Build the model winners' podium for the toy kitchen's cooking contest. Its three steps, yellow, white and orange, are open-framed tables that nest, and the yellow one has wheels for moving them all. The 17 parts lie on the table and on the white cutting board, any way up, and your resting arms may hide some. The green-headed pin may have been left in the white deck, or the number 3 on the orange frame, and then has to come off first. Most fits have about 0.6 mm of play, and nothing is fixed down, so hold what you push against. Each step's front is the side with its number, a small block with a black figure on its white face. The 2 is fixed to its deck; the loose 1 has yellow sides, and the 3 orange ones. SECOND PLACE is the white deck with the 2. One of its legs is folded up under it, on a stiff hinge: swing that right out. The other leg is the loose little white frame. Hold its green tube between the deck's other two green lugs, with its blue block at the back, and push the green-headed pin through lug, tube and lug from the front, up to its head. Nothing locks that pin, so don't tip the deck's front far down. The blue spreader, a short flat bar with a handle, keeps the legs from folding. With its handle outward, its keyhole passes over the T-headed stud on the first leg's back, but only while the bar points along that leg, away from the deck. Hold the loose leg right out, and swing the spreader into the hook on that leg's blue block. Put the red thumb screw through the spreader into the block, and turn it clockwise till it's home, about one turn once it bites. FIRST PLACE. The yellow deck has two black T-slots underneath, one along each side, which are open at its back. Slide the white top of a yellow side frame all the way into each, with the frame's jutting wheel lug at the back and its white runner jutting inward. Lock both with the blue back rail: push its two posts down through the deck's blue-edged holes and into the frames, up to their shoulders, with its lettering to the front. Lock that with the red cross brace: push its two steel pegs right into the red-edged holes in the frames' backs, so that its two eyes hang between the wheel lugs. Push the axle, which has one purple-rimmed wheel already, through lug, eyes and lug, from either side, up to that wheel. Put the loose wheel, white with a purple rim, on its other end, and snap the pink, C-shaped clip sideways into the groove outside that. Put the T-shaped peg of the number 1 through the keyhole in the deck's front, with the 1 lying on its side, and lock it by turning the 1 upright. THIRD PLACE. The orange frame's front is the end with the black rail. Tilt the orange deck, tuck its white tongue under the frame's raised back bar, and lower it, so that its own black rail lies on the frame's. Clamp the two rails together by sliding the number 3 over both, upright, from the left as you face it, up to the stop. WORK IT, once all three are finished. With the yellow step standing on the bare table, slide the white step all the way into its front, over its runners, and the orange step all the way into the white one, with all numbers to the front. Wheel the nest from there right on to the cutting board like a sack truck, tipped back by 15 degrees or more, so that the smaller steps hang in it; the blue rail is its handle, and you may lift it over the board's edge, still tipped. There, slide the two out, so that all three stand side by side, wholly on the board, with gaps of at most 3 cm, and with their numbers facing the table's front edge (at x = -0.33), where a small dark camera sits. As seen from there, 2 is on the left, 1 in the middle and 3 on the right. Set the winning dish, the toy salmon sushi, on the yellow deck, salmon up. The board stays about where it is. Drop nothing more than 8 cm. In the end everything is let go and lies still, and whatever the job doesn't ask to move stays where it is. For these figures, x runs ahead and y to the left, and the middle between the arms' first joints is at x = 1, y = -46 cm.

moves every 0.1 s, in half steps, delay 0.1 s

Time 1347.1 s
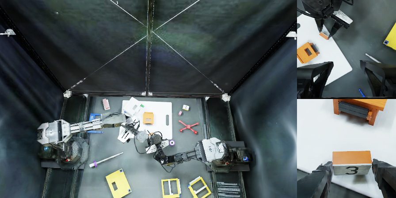C565 R509801331468550581593500537040 L484761321517598489554500584055

R494454498 L577514606499460494500
R493460499 L578526617499458494500
R490472500 L572550618499460494500
R491484498 L563566613499462494500
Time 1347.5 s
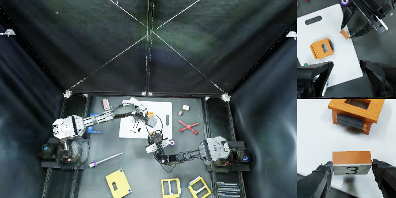C565 R510795331469550581593499537040 L494765336520598492535501594055

R493498502 L551584606499466494500
R493504505500502500490 L546590599501468493500
R476502517502510501490 L534582585501472493500
R457502527503518503490 L527566571501476493500
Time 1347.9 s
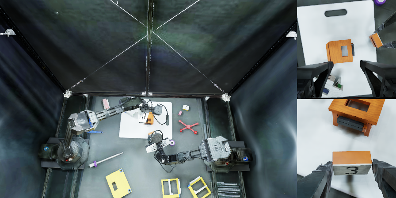C565 R509794331469550581593499536040 L503783357522597496512502599055

R434504550503532503490 L521536548502486494500
R419504565503544503490 L516514528501492496500
R419510571500548503490 L514494511501498496500
R428514570497548503490 L511488506
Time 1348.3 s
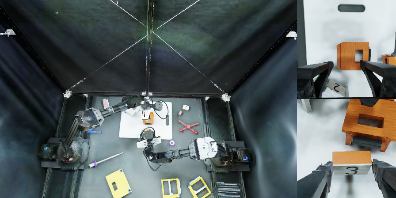C565 R498794339485548586598499518040 L505792364523597497503502600055

R447516552496536502490 L508484506
R463510539496526502490 L509482505
R478504521497514503490 L506484505
R487500510499506502490 L509482502
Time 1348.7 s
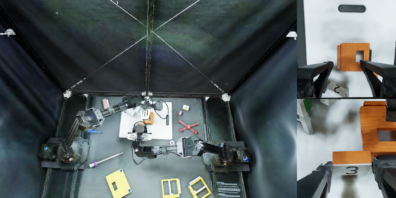C565 R491797348502550587600499498040 L505793365523597497503502600055

R490492502500500503490 L504482501
R491486498 L500484497
R491488498 L500484497
R493488499 L501482498
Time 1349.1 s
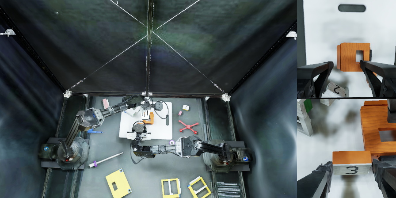C565 R491798348505550586600499495040 L505793364523597497502502600055

R491488498 L503476500
R492488501 L503476500
R490488500 L503476500
R492488501 L504474501
R491488498 L504474501
R491488498 L504474501
R491488498 L504476501
R490488500 L504474501
R492488501 L504474501
R493490499 L504474501
R493490499 L504474501
R492490501 L516458500505504491500
R493490499 L525444497507506488500
R493490499 L523476493505506491500
R493492499 L513516490501506496500
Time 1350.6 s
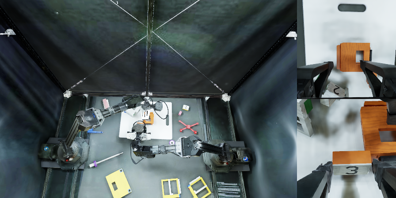C565 R490797349505550586600499495040 L505793364523597497502502600055

R493492499 L514528489501504496500
R494492501 L513536487
R494492501 L513524487
R493490499 L513516487
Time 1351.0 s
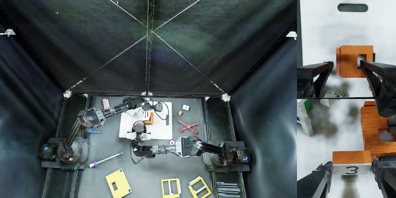C565 R490797349505550586600499495040 L507798365525597498503502600055

R492488501 L512508489
R494490501 L510502490
R493490499 L509498489501504498460
R493492499 L508492491501504498460
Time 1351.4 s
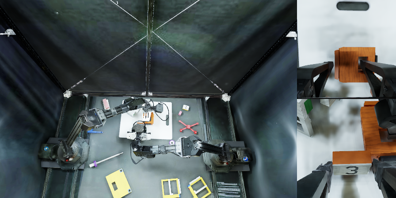C565 R490797349505550586600499495040 L508801364525597498503502600051

R494492501 L506492489501504498460
R494492501 L508490491501504498460
R493492499 L507492488501504498460
R493490499 L507492488
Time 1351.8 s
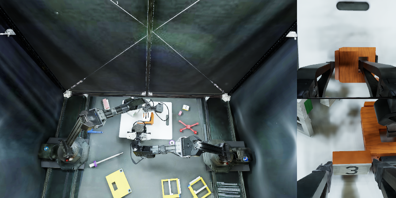C565 R490797349505550586600499495040 L508801364525597498503502600048

R493492499 L508492491
R493490499 L508492491
R493492499 L509490489
R493492499 L505488497
R494492501 L504486501501502498490
R493492499 L504486501
R493490499 L507486501
R494492501 L507486501
R493492499 L507486501
R494492501 L507486498
R494492501 L507486501
R494490501 L507486501
R494492501 L507486501
R493492499 L507486501
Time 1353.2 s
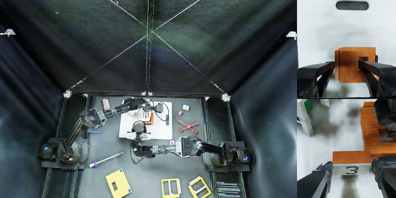C565 R490797349505550587600499495040 L508801364525597497503502600048

R493492499 L507488501
R492488501 L507490501
R493492499 L507488501
R493492499 L506488499
R493490499 L506488499
R494492501 L506490499
R493490499 L506490499
R494492501 L506490499
R494492501 L504490501
R494492501 L504492501
R493492499 L504490501
R494492501 L506492499
R494490501 L504492501
R494492498 L506490499
R494492501 L503492500
R496492499 L503492500
R496492499 L503492500
R496494499 L503492500
R496494499 L503492500
R496494499 L503492500
R496494499 L503492500
R494490498500496503490 L500496497
R493490497501494506490 L498500496500498500490
R502496504 L506480502503500497490
R512506507500500503490 L514460509505502494490
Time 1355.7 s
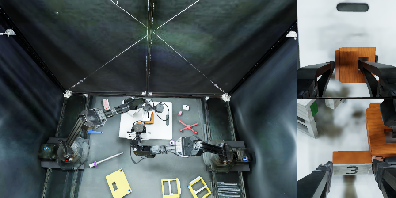C565 R489796349502550587600501497040 L508801364525597498504501600048

R517512508 L513462506505502494490
R517510508 L510468503504502495490
R513506506 L504478501
R512500504498500499490 L506480499
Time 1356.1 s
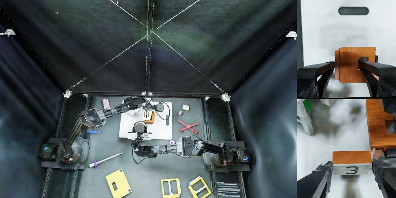C565 R491798349502550587600501497040 L509798365526596499504500600048

R511498506 L504482501
R511500506 L504480501
R511500506 L504482498
R509500508 L506482499
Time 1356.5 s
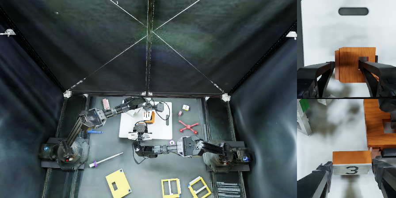C565 R492798349501550587600501498040 L509798365526596499504500600048

R506504502 L498496496500500497490
R504508498 L490510490497500503490
R506508499 L490510490
R504508501 L493504492
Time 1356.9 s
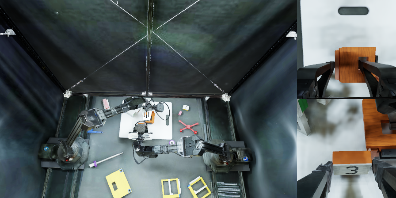C565 R492798349501550587600501498040 L509799365526596498504500600048

R506508502 L494502495
R504508501 L495502493
R504506501 L495502493
R506508502 L495502493
R506508502 L494504495
R507510501 L495502493
R504508501 L494504495
R506508502 L495502493
R506506502 L495502493
R506508502 L497500495
R504508501 L495502493
R506508502 L495502496
R504508501 L495502496
R504508501 L497502495
R505508507500502497490 L497502495
R504508514500504497490 L495502496
R509508515 L497502495
R514508511 L497502495
R517508508 L497502495
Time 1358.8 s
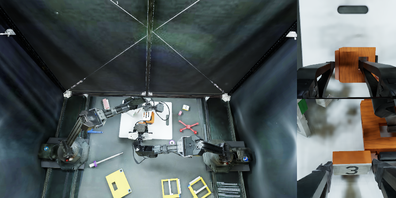C565 R492798349502550587600501497040 L509799365526597498504501600048

R516506505 L497502495
R512504507 L497502495
R509500508 L497502495
R506500502 L497502495
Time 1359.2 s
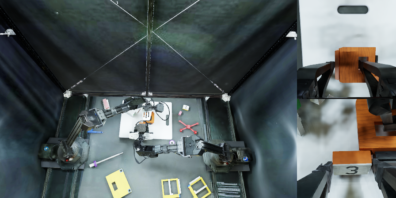C565 R494799349503550587600500497040 L509799365526597498504501600048

R502500501 L497502495
L495502496
L497502495
L497502495
L497502495
L497502495
L497502495
L497502495
L497502495
L497502495
L498500496
L497502495
L497502495
L497502495
L497502495
L497502495
L495502496
L497502495
L498500493
L497502495
L497502495
L497502495
L497502495
L498500496
R495502493 L495506493
R492502488501498498490 L492512491497498503490
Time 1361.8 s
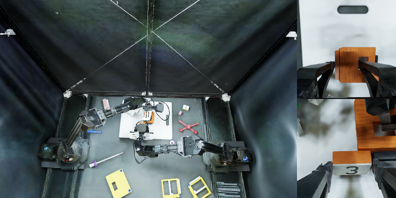C565 R494799349503550587600500496040 L509799365526597498504501600048

R490502487 L493512492
R493504489 L495512496499500502490
R496504489 L506506499501502498490
R496504489 L515498507504502495490
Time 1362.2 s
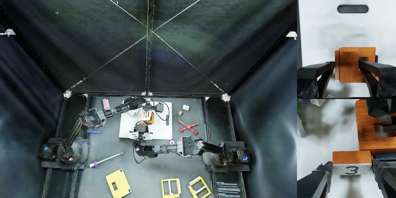C565 R493799349504550587600501495040 L509799365526597498504500600048

R498504490 L513498506
R496504489 L509500502
R500504490 L497510495499500502490
R503504493 L489518491496500505490
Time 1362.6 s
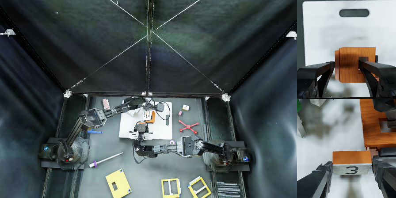C565 R493799349504550587600501495040 L510798366528596500505499600048

R502502494 L490518490
R502502494 L492516491
R502502494 L492516491
R502500494 L493516492
R502500494 L493514492
R502500494 L493514492
R501500493 L495512493
R501498493 L493514492
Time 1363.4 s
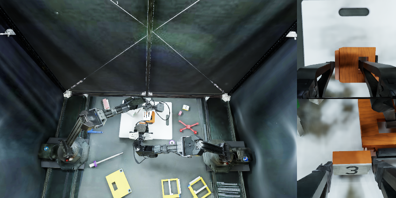C565 R494799349504550587600500496040 L510799366527596499505499600048

R499498494 L493512492
R497496495 L494514495
R498496493 L492514494
R497496495 L495514493
R498496493 L493514492
R497496495 L493514492
R498496493 L495518496
R498496493 L494522501
R497496495 L497524497
R498496493 L497522500
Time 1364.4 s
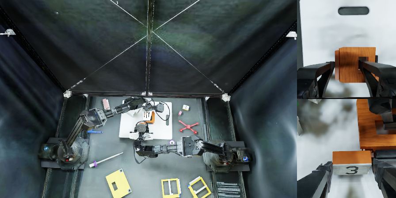C565 R494800349504550587600499496040 L510800365527596499505500600048

R497496495 L497524497
R497496495 L495526496
R498496493 L495522496
R496496492 L494520498
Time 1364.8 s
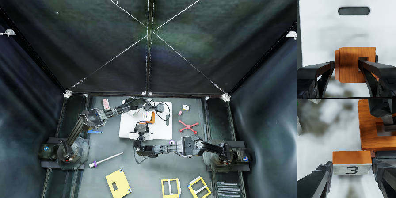C565 R494800349504550587600499496040 L510801366527596499505499600048

R497496495 L496516499499498502490
R497496495 L497510500
R498496493 L498510499
R497496495 L496510499
R497496495 L496512499
R499496494 L496510499
R497496495 L496510499
R498496493 L497510500
R498496493 L496512499
R497496495 L497510500
R499496494 L496512499
R498496496 L496510499
R497496495 L496508499
R498496493 L496510499
R497496495 L497510497
R497496495 L496510499
R497496495 L496508499
R496496492 L496510499
R495492491 L497510497
R490488490 L496508499
R503494500501502498490 L496508499
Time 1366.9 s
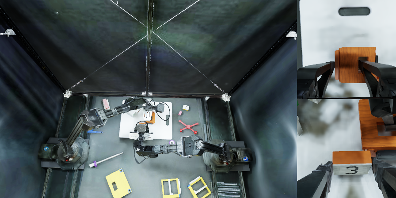C565 R494800349504550587600499496040 L510801366528596499505499600048

R514500514501504496490 L496508499
R514502514501504496490 L496508499
R514502514 L496510499
R511500512 L496510499
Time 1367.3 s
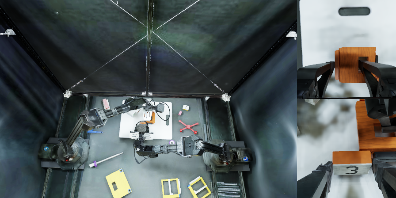C565 R495799350505549587600498495040 L510801366528596499505499600048

R508500506 L497508497
R502498501 L497508497
R497498497500500500490 L498506499
L498506499
L498506499
L497506497
R496496499 L497508497
R498498499 L497508497
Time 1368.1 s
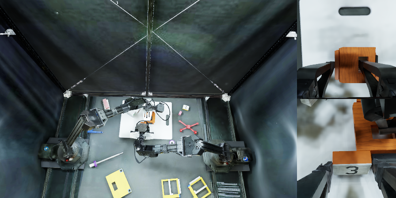C565 R496800350506549587600498494040 L510801366528596499505500600048

L498506499
L498504499
L498506499
L497508497
L498506499
L500506497
L497508497
L498506496
L498506499
L497506500
L498506496
L498504499
L497508497
R492502504499498502490 L497508497
R484506507 L498506499
R492504504 L498504499
R505506504 L498506499
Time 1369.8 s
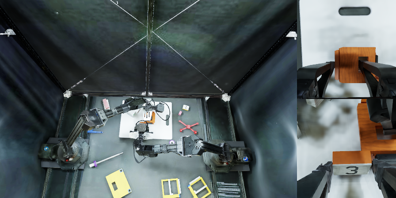C565 R494799350505549587600499495040 L510801366528596499505500600048

R512504507 L498504499
R513502506 L497508497
R509498505 L498506499
R508496506 L497508497
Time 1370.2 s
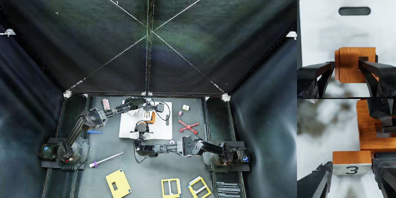C565 R495800350505550587600497496040 L510801366528596499505500600048

R503496503 L498506499
R501498498 L498506499
L498506499
L498506499
L498506499
L498506499
L498506499
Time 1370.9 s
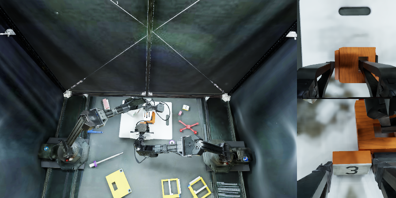C565 R495800350505549587600498496040 L510801366528596499505500600048

L498508499
L497508497
L498506499
L498506499
L498506499
L497506497
L498506499
L498504499
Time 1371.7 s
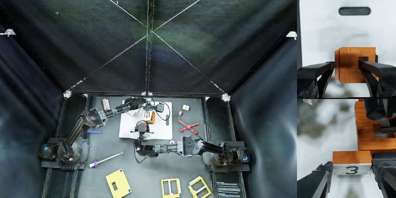C565 R495800350505549587600498495040 L510801366528596499505500600048

L497504500
L498506499
L498506499
R489502494499496502490 L498508499
R479500488500496503490 L498506499
R488500490 L498506499
R496500489500496500490 L497506500
R503502493 L497508497
R505502494 L498504499
